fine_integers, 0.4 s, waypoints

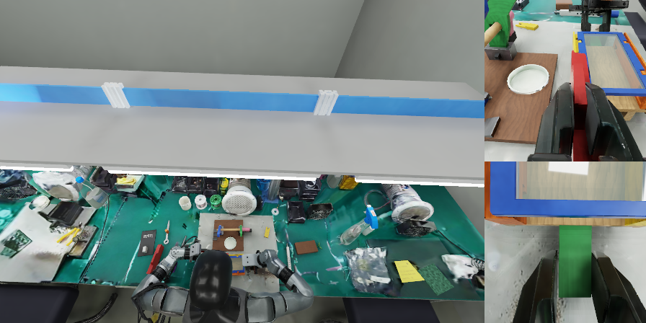R 186 -107 14, -6 50 -87, 99 13 0, 20. L 207 73 79, 12 -96 -25, -99 -13 -1, 8. Camera -48 -66 1090, 64 3 -76, 7 -100 2
18617,-10701,1383,-17898,-20321,-4797,2008,20745,7317,7942,14966,-13254,11662,821

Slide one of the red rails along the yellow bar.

18627,-10698,1387,-17887,-20324,-4814,0,20772,6549,7742,14995,-13203,11635,0
